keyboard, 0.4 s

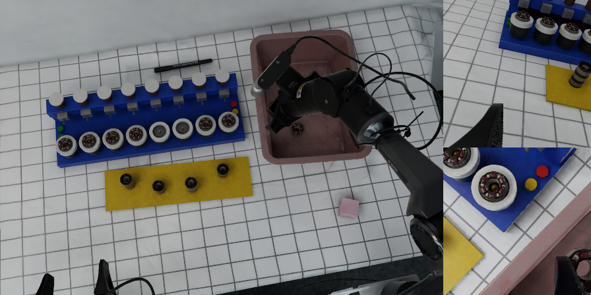R 111 824 348, -32 91 26, 62 0 78, 25. L -257 809 20, -12 37 92, 96 -21 21, 100. Camera 953, 0 95 30, 100 0 0

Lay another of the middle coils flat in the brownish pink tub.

R> d17 f73 w3 j1 x11
